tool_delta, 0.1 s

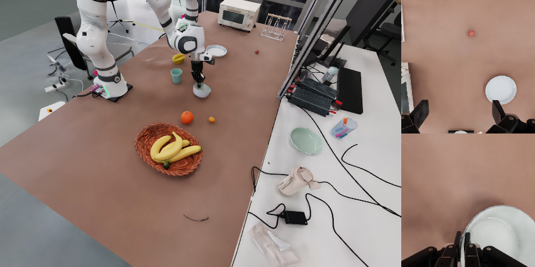R 31 730 930, 12 98 -18, 57 -21 -79, 8. L 444 275 1554, -5 100 1, -40 -1 -91, 89. Camera 768, 5 81 58, 100 -6 0

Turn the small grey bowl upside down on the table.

R499500488500500499492
